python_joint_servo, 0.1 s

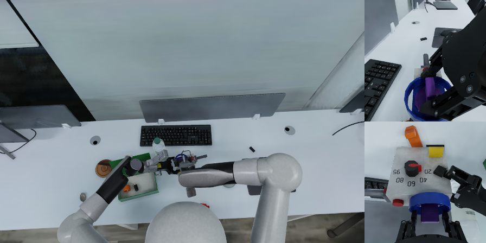R joints 114 18 -121 -107 -24 0 55, 454 5 164, 55 12 -83, -21 98 1, 45. L joints -48 43 66 -86 -39 16 -41, 451 29 86, 18 -83 -53, -98 -22 0, 54. Camera 55 -5 1252, 50 0 -87, -4 -100 -2
right.servo_j([1.987, 0.310, -2.120, -1.865, -0.412, -0.001, 0.955])
right.gripper.move(0.045)
left.servo_j([-0.834, 0.759, 1.143, -1.507, -0.688, 0.276, -0.717])
left.gripper.move(0.054)

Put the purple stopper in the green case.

right.servo_j([1.971, 0.301, -2.128, -1.847, -0.420, -0.001, 0.945])
right.gripper.move(0.041)
left.gripper.move(0.013)
